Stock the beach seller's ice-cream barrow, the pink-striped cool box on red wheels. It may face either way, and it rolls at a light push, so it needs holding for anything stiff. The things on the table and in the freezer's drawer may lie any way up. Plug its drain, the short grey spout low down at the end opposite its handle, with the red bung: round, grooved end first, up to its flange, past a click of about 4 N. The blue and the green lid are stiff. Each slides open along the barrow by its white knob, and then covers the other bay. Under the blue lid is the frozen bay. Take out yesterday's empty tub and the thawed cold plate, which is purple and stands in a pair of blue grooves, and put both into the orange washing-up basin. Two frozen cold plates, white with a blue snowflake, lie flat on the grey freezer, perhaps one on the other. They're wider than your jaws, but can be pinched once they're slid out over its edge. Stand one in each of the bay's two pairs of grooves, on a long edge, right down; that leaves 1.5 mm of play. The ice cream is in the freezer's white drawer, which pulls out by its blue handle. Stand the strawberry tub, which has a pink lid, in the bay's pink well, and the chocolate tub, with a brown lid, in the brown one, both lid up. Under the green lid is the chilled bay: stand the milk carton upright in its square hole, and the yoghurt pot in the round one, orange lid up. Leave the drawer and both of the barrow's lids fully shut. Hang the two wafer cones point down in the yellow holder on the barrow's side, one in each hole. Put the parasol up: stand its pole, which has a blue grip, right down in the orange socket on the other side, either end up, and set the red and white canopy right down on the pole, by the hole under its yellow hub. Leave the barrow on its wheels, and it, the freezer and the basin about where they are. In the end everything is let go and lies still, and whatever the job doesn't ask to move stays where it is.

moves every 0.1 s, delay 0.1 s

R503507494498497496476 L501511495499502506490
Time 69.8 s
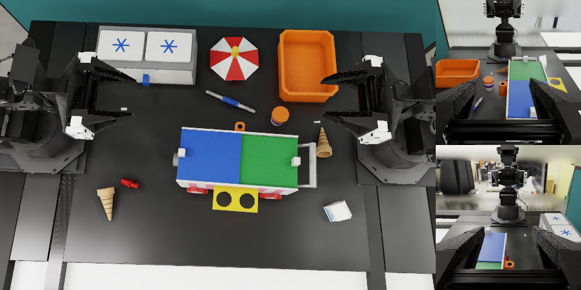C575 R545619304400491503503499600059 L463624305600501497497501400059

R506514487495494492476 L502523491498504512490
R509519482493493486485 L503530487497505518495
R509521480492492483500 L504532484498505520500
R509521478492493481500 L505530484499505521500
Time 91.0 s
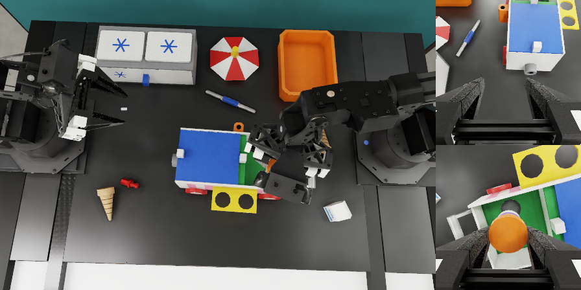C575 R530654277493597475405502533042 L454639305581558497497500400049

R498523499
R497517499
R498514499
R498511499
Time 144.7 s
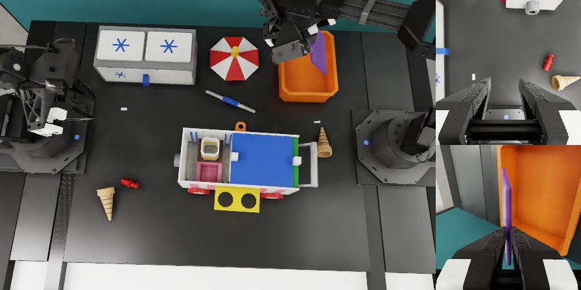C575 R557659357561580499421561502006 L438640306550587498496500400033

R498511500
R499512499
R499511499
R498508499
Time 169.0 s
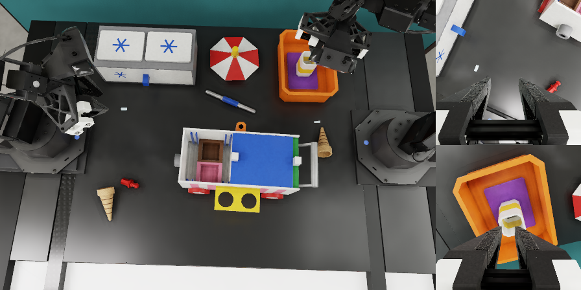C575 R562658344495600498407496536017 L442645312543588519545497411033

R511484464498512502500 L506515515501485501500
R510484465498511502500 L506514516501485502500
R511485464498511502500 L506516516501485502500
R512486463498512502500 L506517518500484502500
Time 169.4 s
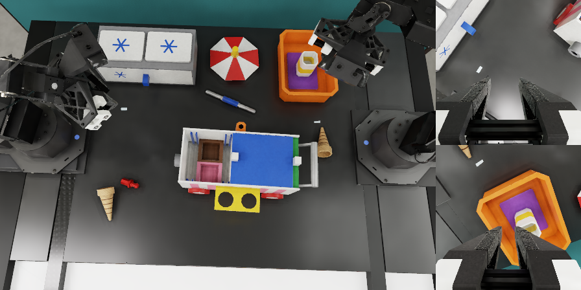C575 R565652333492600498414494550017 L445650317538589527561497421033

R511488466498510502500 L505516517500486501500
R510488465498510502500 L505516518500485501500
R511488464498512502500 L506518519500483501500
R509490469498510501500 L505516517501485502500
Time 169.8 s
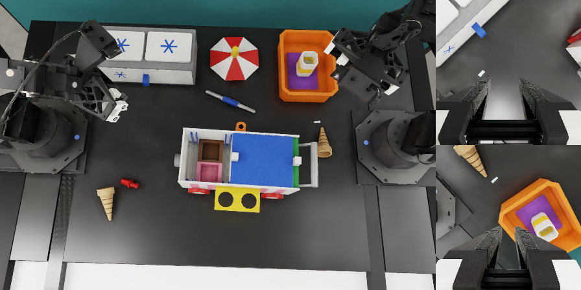C575 R569647323489599499421492561017 L447654322533589531574497433033

R511491469498510501500 L505518518501484502500
R512490468497513501500 L506520520500482502500
R508494476498508501500 L504515515501487501500
R507495478498508501500 L504514516501486501500
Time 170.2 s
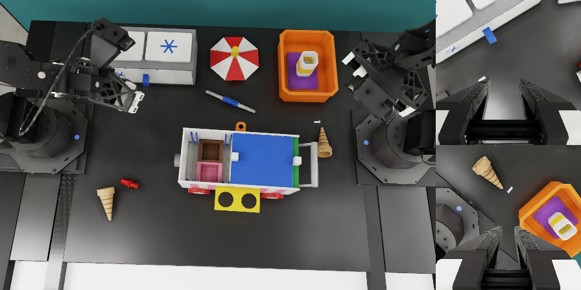C575 R573642312486599499432491572017 L449661328523590537587498450033

R507495478498512501500 L506517517500483501500
R507495477498512501500 L507519520500479501500
R505497481498510500500 L507517520500479500500
R502500489499506499500 L506510514501486500500
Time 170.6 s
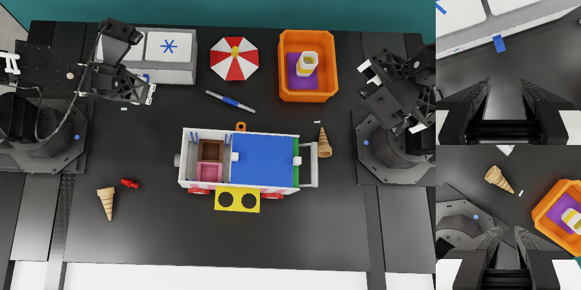C575 R576640306484599499442491581017 L451668333513591540595500470033

R500500492499506500500 L504508512501487500500
R500501493499506500500 L504508510501487500500
R500501494499505500500 L503506509501489500500
R499502496499504499500 L502504508501490500500
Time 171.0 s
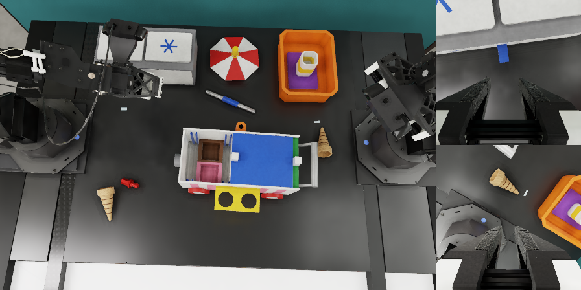C575 R576639303482598500448491585017 L452672336506591541599501485033

R498502497500504499500 L502504507501490500500
R498503498 L501501506501493499500
R497503498 L501501505501496499500
R498503499499501499500 L501502505
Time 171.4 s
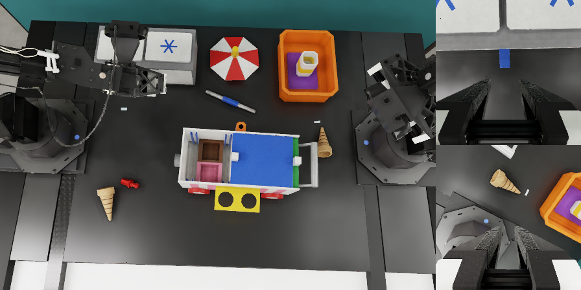C575 R577639303482598501451491587017 L452675337502591541600501494033

R497503499 L501503506
R498503498499502499500 L500504506
R498503499 L499503505501498500500
R498502499 L498502503
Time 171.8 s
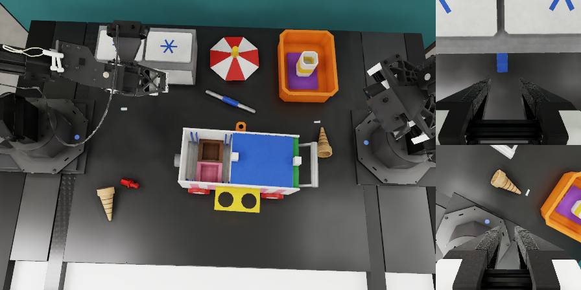C575 R576640303483598500452491588017 L453677338502591541600500495033

L497500502
L497499502
L497498502
L498498502
L498498502
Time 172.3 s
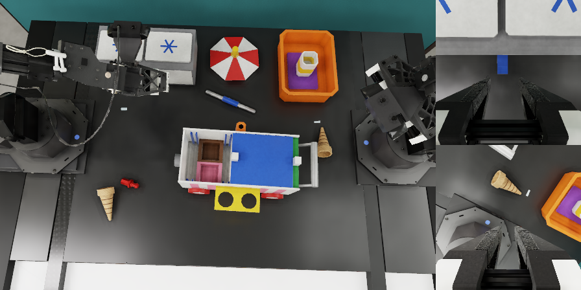C575 R576640303483599500453492588017 L453677339502591542600500495033

L498498501
hold
hold
hold
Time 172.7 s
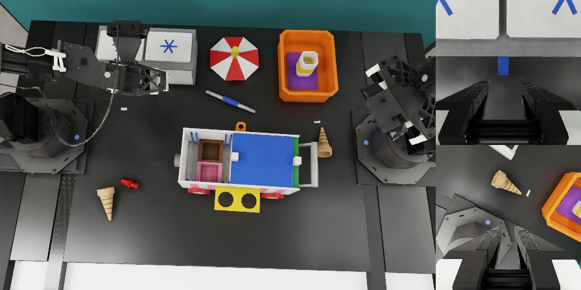C575 R576640303483599500453492588017 L452676339502591542600500495033

hold
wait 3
L501506503
L501511505
L500515506
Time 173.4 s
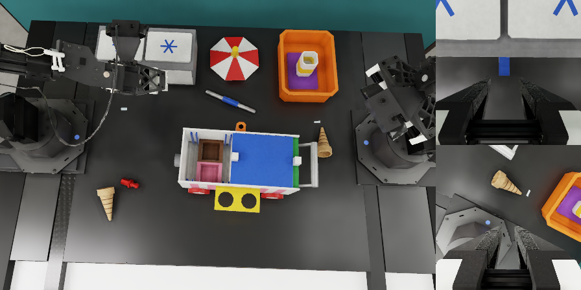C575 R576640303483599500453492588017 L452678340502591542600499496033

L499515506
L500513505
L500512504
L500511503
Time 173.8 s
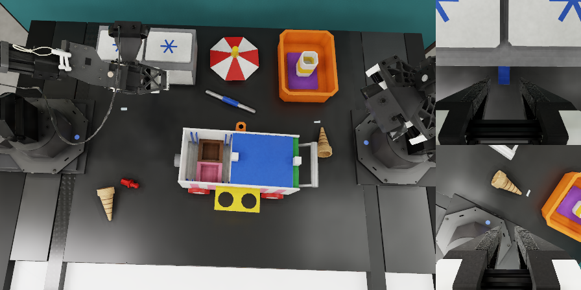C575 R576640303483599500453492588017 L452681342502590542600499496033

L500511503
L499510503
L499508502
L500505501
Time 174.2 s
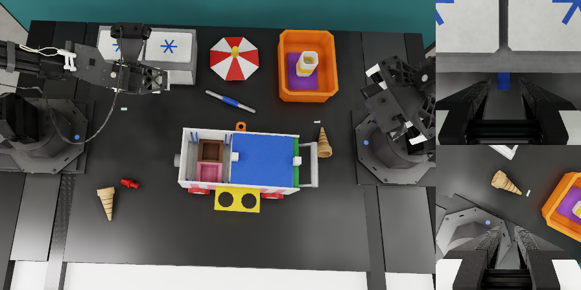C575 R576640303483599500453492588017 L452683343502590542600499496033

L500504500500501501467
L499503500500500501467
L499503500500500501480
L500503499500500501487
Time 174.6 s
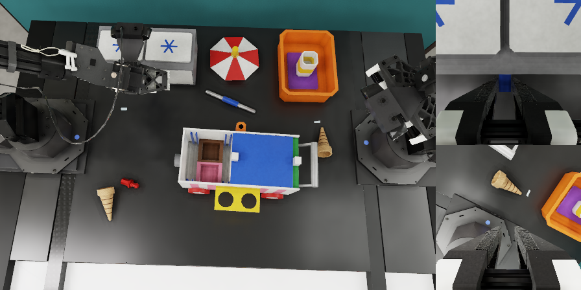C575 R576640303483599500453492588017 L452683343502590543600500496014

L500503499500501501487
L500503499499500501487
L500503499
L500503499
L500503499
L500503499
L500503499
L500503499
L500503499
L500503499
L500503499
L500503499
L500503499
L500503499
L500503499
L500501499500500500490
L501500500
L500500489
L500500479
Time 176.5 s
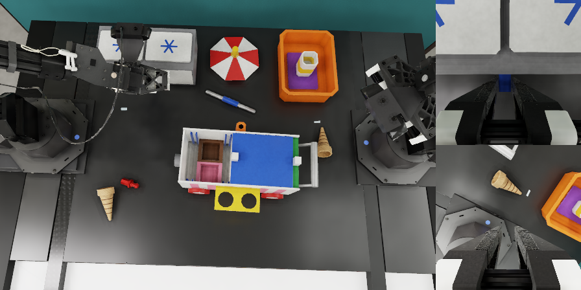C575 R576640303483599500453492588017 L452683343502590543600500496014

L500500470
L499501466
L499501465
L499500466498501500490
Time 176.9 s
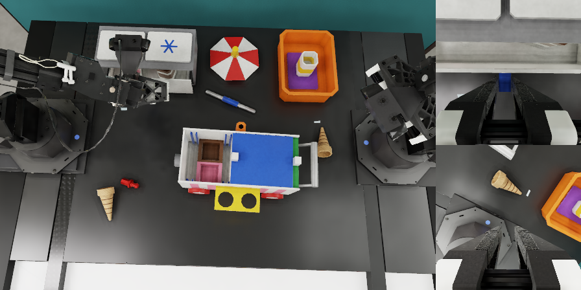C575 R576640303483599500453492588017 L452683333501590544600500496014

L499501476
L500500478
L500500479
L500500478
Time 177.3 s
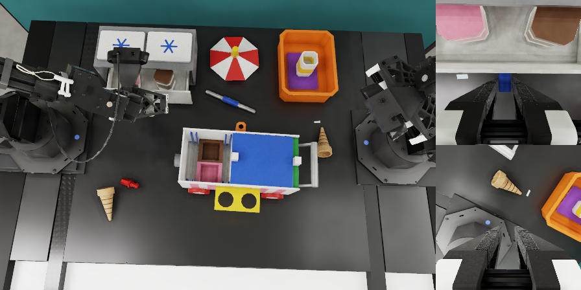C575 R576640303483599500453492588017 L452683326502590543600500496014

L501500483
L500501486
L500501487
L500501486
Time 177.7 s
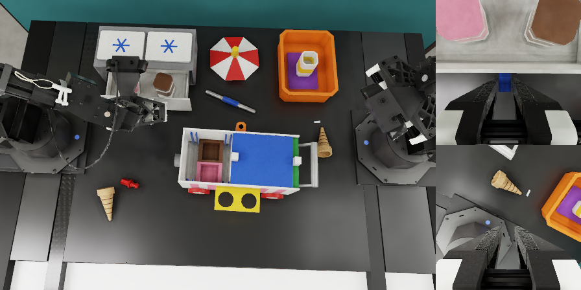C575 R576640303483599500453492588017 L451683322502590543600500496014

L499502487
L499502487
L499502488
L499502490
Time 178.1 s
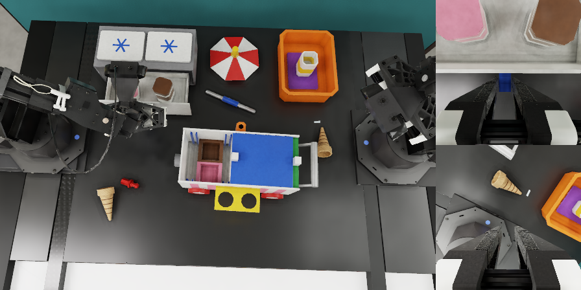C575 R576640303483599500453492588017 L451683319503590543600499496014

L499502493
L499502495
L499502496
L500502496
L500502496
L500502496
L499502497
L500502497
L500502497
L499502497
L499502497
L499502497
L499502497
L499502497
L499502498
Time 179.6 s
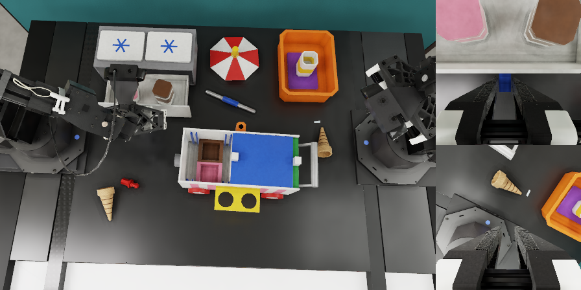C575 R576640303483599500453492588017 L451684318502590543600499496016

L499502498
L499502498500500502524
L499502498500500502524
L499501498500501501519
L501498500
L502498500
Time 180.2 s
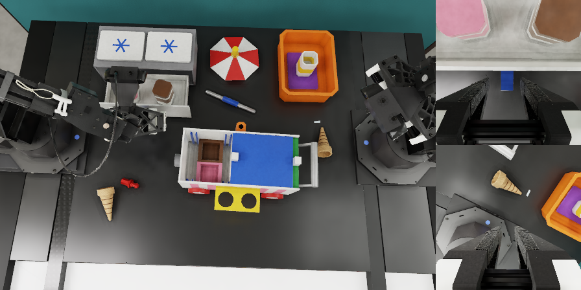C575 R576640303483599500453492588017 L451684317501591542600501496036

L501498501
L501498501
L501498501
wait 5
L500489495
L500479489
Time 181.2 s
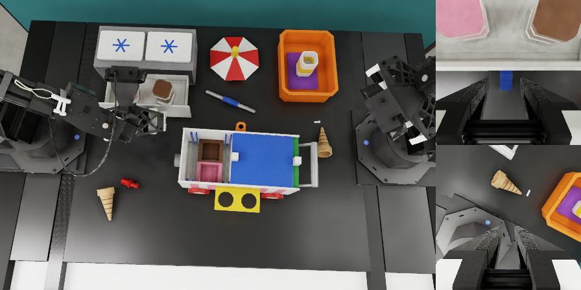C575 R576640303483599500453492588017 L451683317501590543600501495036

L499468487498498500500
L499463487496497500500
L493461504494494499500
L487462520493492499500
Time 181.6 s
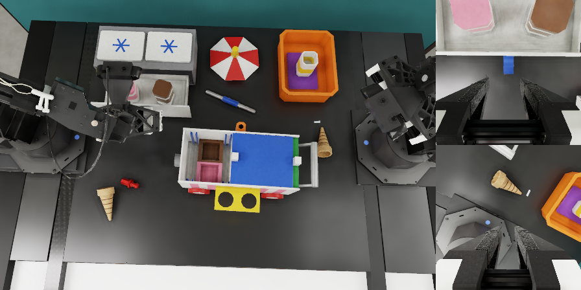C575 R576640303483599500453492588017 L449670315500592539600501498036

L485470533493491499519
L486479534493491499519
L489486530494492499511
L494491520496495499500
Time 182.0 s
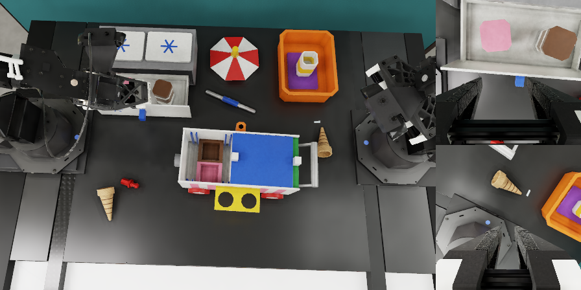C575 R576640303483599500453492588017 L444663325497595532600501506055

L496498516497495499500
L497503514496496499500
L497505515496495499500
L497505513497496499500
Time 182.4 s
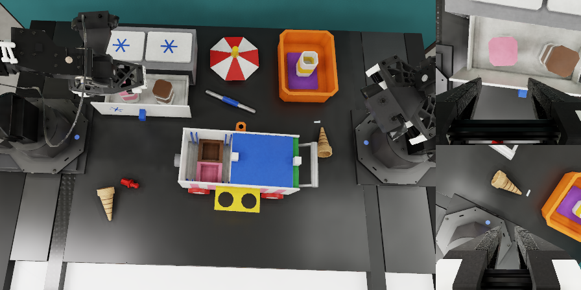C575 R576640303483599500453492588017 L442663331497596528599500511055

L498507508498497500500
L499510504
L499512503
L499513502
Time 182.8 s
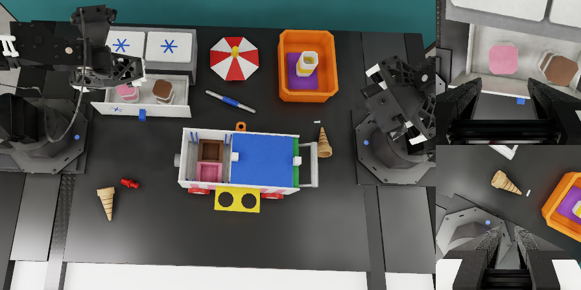C575 R576640303483599500453492588017 L442665332498596527599499512055

L499513503
L498511503
L498508502
L498506502
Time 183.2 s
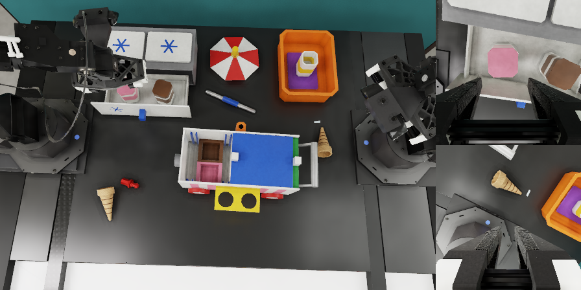C575 R576640303483599500453492588017 L442666333498596527599499512055

L499505501
L499505501
L499505501
L499504501
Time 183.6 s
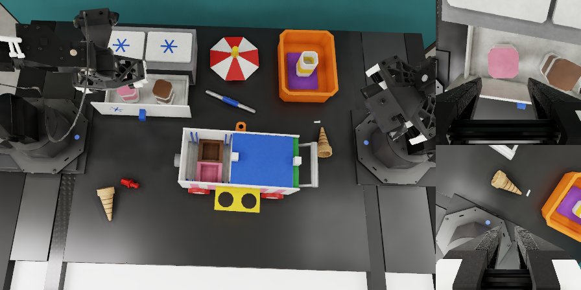C575 R576640303483599500453492588017 L442667333497596526599500512055

L499502501
hold
hold
hold
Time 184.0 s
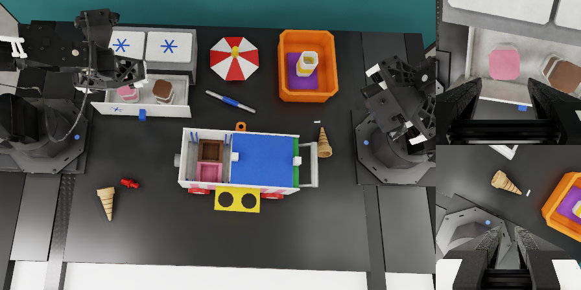C575 R576640303483599500453492588017 L441668333496596526599500513055

hold
L500509502
L500516504
L499515504
L499514504
L500513504
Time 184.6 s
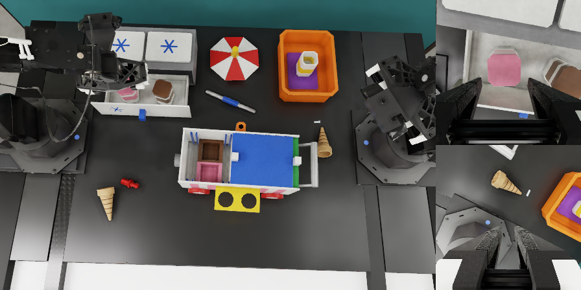C575 R576640303483599500453492588017 L441673334496596526599500512055

L499512504
L499510503
L499509502
L499509502
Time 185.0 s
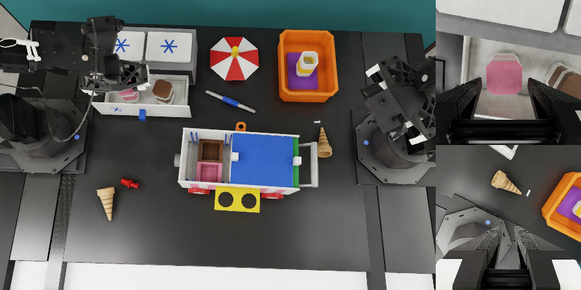C575 R576640303483599500453492588017 L441676335496596526599501512055

L500508502
L500508502
L500505501
L500502501
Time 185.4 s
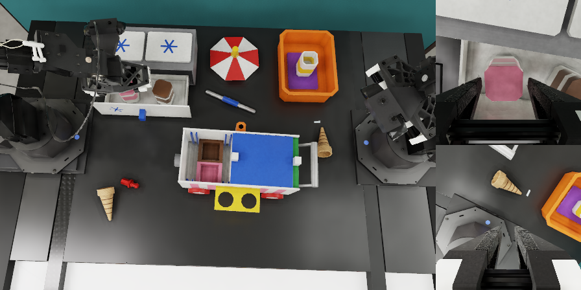C575 R576640303483599500453492588017 L441679336496596526599501512055

L499501500499498500460
L499501500499498500460
L499500500500499499460
L500500500500499499460
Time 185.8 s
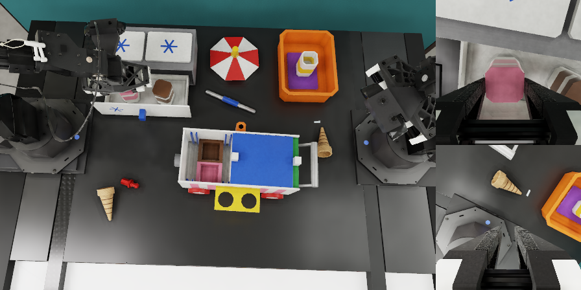C575 R576640303483599500453492588017 L441679336496596526599501512043

L500500499500499500460
hold
hold
hold
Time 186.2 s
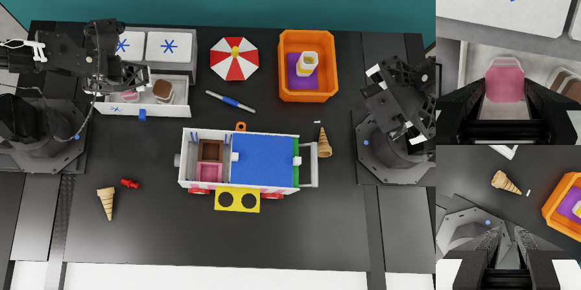C575 R576640303483599500453492588017 L441679336496596526599500513043

hold
L500486499
L500472499
L505451497500502499490
L510437495501504498490
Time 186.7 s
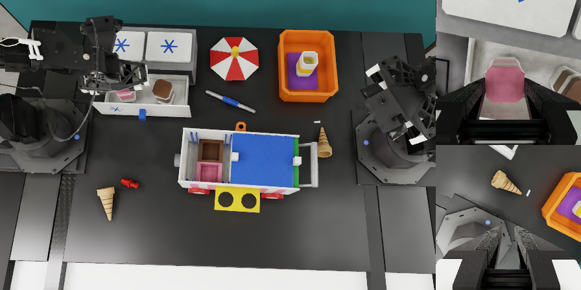C575 R576640303483599500453492588017 L440670336493597525599503514043

L517432488501505497490
L522432482501505497490
L528436474500506497490
L532440470500505498490
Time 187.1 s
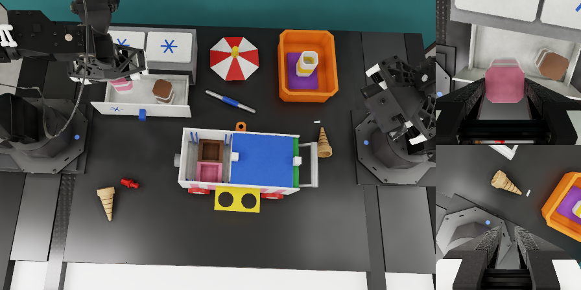C575 R576640303483599500453492588017 L447649329495597525600502509043

L537449464501504498490
L540455460501504498490
L538466463501504498490
L534474467500504498490
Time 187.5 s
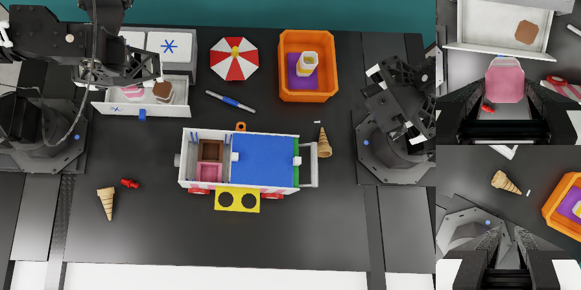C575 R576640303483599500453492588017 L458637317496597526600502506043

L531478471500503498490
L522483480500502498490
L522487478500502498490
L526487475500503498490
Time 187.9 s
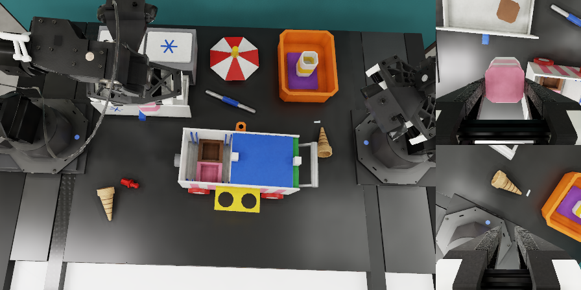C575 R576640303483599500453492588017 L467634309496597526600503504043

L530487470500503497490
L522488477500503497490
L522491477500502497490
L526492475500502497490
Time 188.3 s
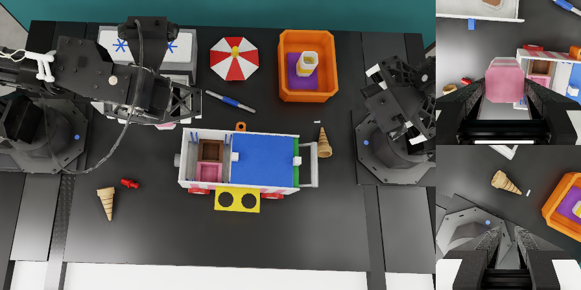C575 R576640303483599500453492588017 L476633300497596526600503502043

L530494470500503497490
L522493476500503497490
L521497477500503497490
L523500476500503497490
